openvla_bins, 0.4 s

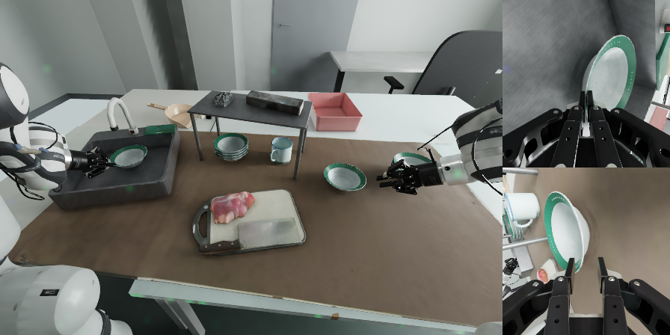R 469 50 771, -67 22 71, 54 79 28, 30. L -587 -13 907, 39 9 92, 33 -94 -5, 6. Camera 623, -2 -76 -65

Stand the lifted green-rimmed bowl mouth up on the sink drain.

128 128 128 128 128 128 87 128 127 128 128 128 129 89
